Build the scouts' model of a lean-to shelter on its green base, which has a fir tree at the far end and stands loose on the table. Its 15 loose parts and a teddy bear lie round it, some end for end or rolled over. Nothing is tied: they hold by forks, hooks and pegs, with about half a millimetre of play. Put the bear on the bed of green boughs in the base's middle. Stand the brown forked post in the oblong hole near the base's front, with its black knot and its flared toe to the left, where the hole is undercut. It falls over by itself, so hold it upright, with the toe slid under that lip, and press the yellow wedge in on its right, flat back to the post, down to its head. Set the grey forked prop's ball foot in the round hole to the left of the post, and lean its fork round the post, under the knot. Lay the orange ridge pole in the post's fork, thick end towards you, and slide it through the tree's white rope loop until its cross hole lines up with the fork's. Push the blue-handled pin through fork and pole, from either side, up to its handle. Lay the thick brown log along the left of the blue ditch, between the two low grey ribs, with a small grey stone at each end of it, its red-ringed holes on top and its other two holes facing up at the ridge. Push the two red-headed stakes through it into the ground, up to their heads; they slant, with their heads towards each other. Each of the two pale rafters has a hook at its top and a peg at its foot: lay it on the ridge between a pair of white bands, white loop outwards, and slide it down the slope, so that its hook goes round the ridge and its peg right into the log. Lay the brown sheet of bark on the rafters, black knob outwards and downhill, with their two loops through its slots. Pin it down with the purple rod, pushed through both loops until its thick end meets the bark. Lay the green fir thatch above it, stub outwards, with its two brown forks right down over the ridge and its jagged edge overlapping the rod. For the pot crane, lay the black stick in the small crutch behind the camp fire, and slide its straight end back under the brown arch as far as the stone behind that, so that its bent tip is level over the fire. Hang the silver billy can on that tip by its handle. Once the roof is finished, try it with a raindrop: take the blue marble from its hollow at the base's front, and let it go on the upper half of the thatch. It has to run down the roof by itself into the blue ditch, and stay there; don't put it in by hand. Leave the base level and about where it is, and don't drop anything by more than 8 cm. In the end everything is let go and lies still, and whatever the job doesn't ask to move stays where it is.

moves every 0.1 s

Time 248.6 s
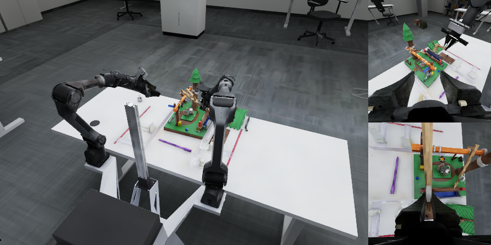C538 R523688521463587532539483590011 L464664521576553537543501410059

R475553538493495519490
R477549531495496516490
R478535519498496511490
R480524512500497506490
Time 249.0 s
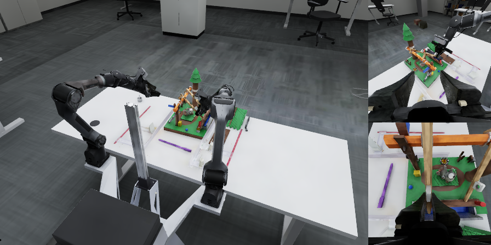C538 R518705530449582526540496592011 L464664521576553537543501410059

R483512506501497503490
R488506505
R493502504
R496501503
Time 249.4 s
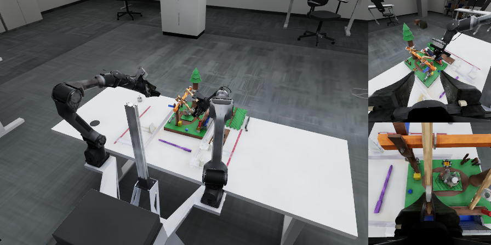C538 R514707531448582525538496592011 L464664521576553537543501410059

R497501502
R497501501
R497500501
R497500500
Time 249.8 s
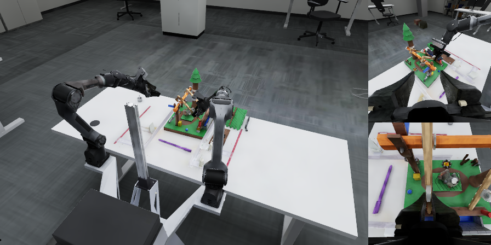C538 R514707532448581526538495592011 L464664521576553537543501410059

R498500500
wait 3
R499502500
R498503500499501500490
R497503500
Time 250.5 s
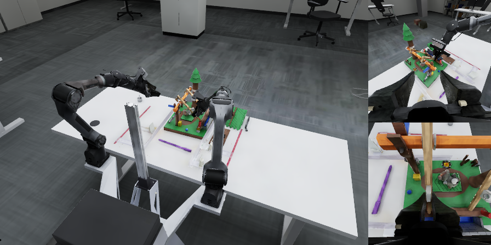C538 R514708532447581526537495593012 L464664521576553537543501410059

R496504500499501501490
R497504499
R499503499
R500503498
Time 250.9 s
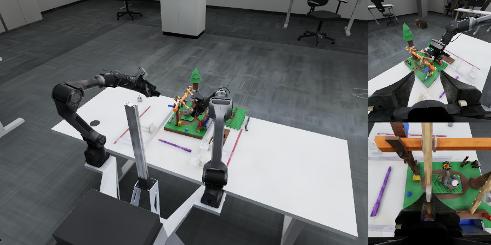C538 R513708532447581526538495592012 L464664521576553537543501410059

R500502498
R499504499
R497506499
R498508499
R500508499
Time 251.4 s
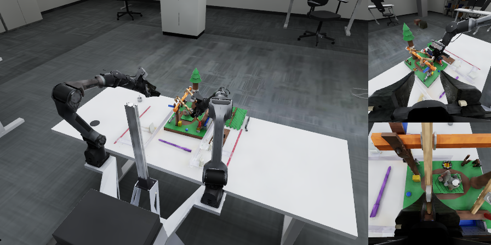C538 R513709532447581526538495592012 L464664521576553537543501410059

R502508498
R504507498
R504507497
R505507497
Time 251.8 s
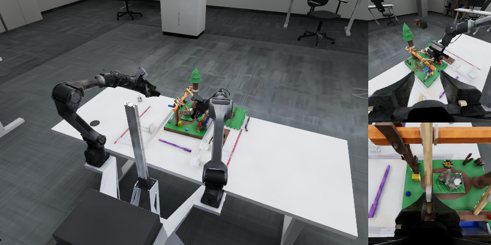C538 R512711532447581526538495592012 L464664521576553537543501410059

R505506497
R505505497
R505504498
R504504498
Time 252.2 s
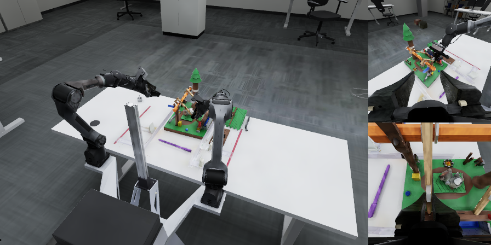C538 R513711532446580526538495593012 L464664521576553537543501410059

R504504498
R504504498
R504503498
R504503499
R503503499
R502503499
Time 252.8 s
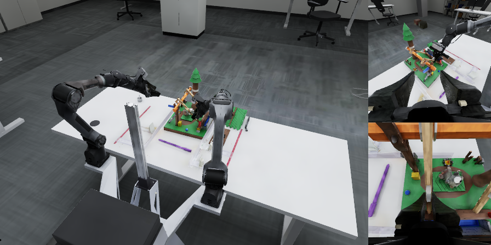C538 R514712532447580526539495592012 L464664521576553537543501410059

R500502499
hold
R498499499
R498499499
R498499500
R498499500
R498499500
R498499500
hold
R501501499
R502502499
R503504498
